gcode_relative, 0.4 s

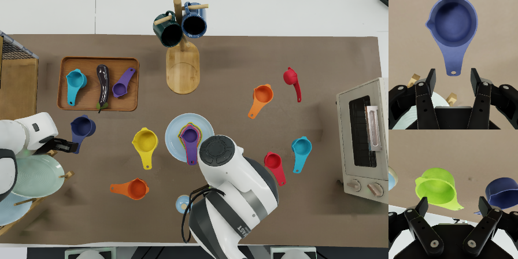R 331 -111 73, -39 -18 -90, 41 -91 0, 88. L 489 420 90, -1 0 -100, -27 -96 0, 55. Camera 461 -5 753, 11 0 -99, 0 -100 0

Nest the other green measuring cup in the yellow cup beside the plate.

T1 G91 G1 X-16.7 Y-10.8 Z8.9 A5.5 B-9.3 C12.4 S87.6
T2 G91 G1 X0.0 Y0.0 Z0.0 A0.0 B0.0 C0.0 S54.0
